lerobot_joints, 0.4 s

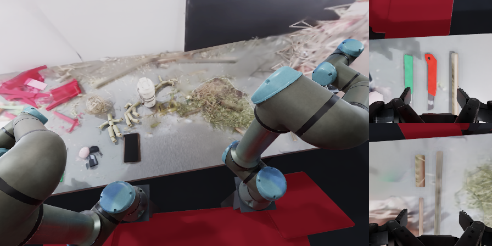R joints 37 -87 110 -114 -90 -53, 398 -601 181, 1 0 -100, 0 100 0, 88. L joints 139 -86 117 -120 -90 48, 199 727 124, -2 0 -100, -3 100 0, 81. Camera -137 38 982, 49 -3 -87, -8 -100 -2
{"right_j1.pos": 36.6, "right_j2.pos": -87.0, "right_j3.pos": 109.6, "right_j4.pos": -113.7, "right_j5.pos": -89.9, "right_j6.pos": -52.8, "right_grip.pos": 100, "left_j1.pos": 139.2, "left_j2.pos": -85.5, "left_j3.pos": 116.8, "left_j4.pos": -120.4, "left_j5.pos": -89.7, "left_j6.pos": 47.8, "left_grip.pos": 93}

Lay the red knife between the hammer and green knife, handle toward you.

{"right_j1.pos": 36.6, "right_j2.pos": -87.0, "right_j3.pos": 109.6, "right_j4.pos": -113.7, "right_j5.pos": -89.9, "right_j6.pos": -52.8, "right_grip.pos": 100, "left_j1.pos": 139.4, "left_j2.pos": -87.4, "left_j3.pos": 115.0, "left_j4.pos": -117.2, "left_j5.pos": -90.1, "left_j6.pos": 48.0, "left_grip.pos": 100}
